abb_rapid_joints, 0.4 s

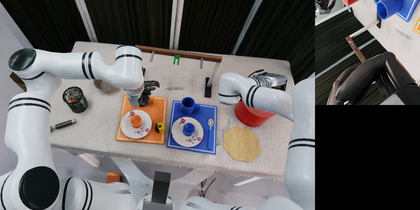R joints 72 -84 25 -74 38 89 -88, 472 -358 142, 0 0 -100, 77 -64 0, 36, tips -23 98 118, -41 127 136, -37 79 86, -44 88 62, -63 86 55. L joints -73 -80 -65 -101 -74 94 -1, 405 65 215, 69 -64 -34, 10 55 -83, 25, tips 4 94 112, 25 117 141, 24 83 82, 40 84 70, 57 81 61. Camera 5 1 834, 47 7 -88, 15 -99 0
T_ROB_R: MoveAbsJ [71.9,-84.1,24.9,-73.8,37.9,88.7,-88.0], vmax, fine, tool0;
T_ROB_R: g_MoveTo 35.9;
T_ROB_R: Set_thumb [-23.1,98.1,117.6];
T_ROB_R: Set_index [-40.7,127.4,136.2];
T_ROB_R: Set_middle [-36.9,78.9,86.1];
T_ROB_R: Set_ring [-44.1,87.6,62.0];
T_ROB_R: Set_little [-63.3,85.8,54.7];
T_ROB_L: MoveAbsJ [-73.3,-80.1,-64.6,-101.0,-74.4,94.3,-1.0], vmax, fine, tool0;
T_ROB_L: g_MoveTo 25.1;
T_ROB_L: Set_thumb [4.4,94.3,112.3];
T_ROB_L: Set_index [24.8,117.1,140.8];
T_ROB_L: Set_middle [24.2,83.2,81.7];
T_ROB_L: Set_ring [39.9,83.9,69.9];
T_ROB_L: Set_little [57.1,81.4,60.8];

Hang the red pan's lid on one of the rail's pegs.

T_ROB_R: MoveAbsJ [70.6,-86.1,24.0,-71.6,36.3,87.2,-87.2], vmax, fine, tool0;
T_ROB_R: g_MoveTo 0.0;
T_ROB_R: Set_thumb [-21.0,100.9,113.0];
T_ROB_R: Set_index [-40.3,120.6,134.7];
T_ROB_L: g_MoveTo 30.5;
T_ROB_L: Set_thumb [4.4,94.4,112.1];
T_ROB_L: Set_index [24.8,116.7,140.6];
T_ROB_L: Set_middle [24.1,83.2,81.6];
